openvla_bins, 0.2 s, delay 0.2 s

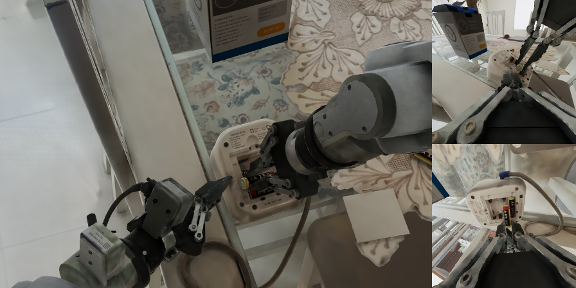R 46 47 863, -43 30 85, 30 94 -18, 14. L 16 47 874, 64 -48 59, 75 56 -35, 0. Camera 815, 0 -55 -84

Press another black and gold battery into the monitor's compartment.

131 128 131 128 128 128 0 128 128 128 128 128 128 0
